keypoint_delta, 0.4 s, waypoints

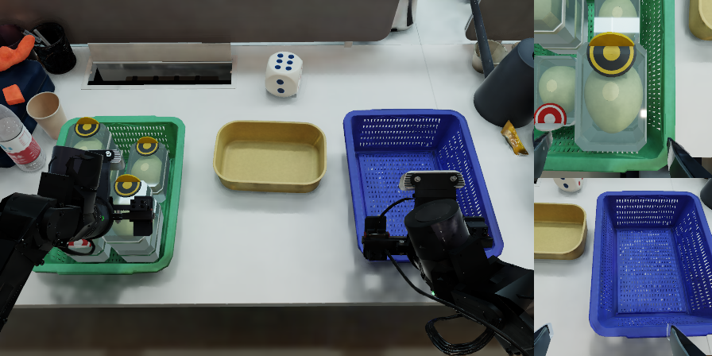R 212 612 286, 1 68 73, 100 -1 0, 88. L -255 666 324, 0 88 47, 100 0 0, 88. Camera 872, 0 86 51, 100 0 0

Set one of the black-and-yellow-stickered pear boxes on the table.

R500500500 L502580510496475541496475537
